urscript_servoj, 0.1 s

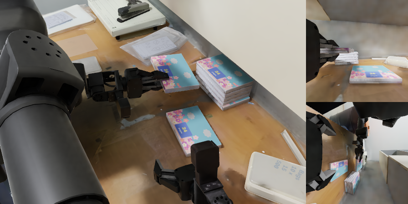R joints -59 -89 108 -107 -53 -40 40, 276 -226 132, 16 95 -26, 99 -17 -1, 106. L joints 26 9 -24 -122 -97 10 -4, 395 58 112, 97 -24 -5, -5 2 -100, 18. Camera 13 -600 727, 34 65 -68, 89 -46 0
servoj([-1.0243, -1.5524, 1.8914, -1.8761, -0.9179, -0.6941, 0.7002]) # right
rq_move(1) # right
servoj([0.4578, 0.1497, -0.4189, -2.1228, -1.6895, 0.1774, -0.0671]) # left
rq_move(213) # left

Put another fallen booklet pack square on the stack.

servoj([0.2276, 0.0370, -0.5660, -1.9435, -1.7630, 0.3923, -0.1604]) # left
rq_move(255) # left
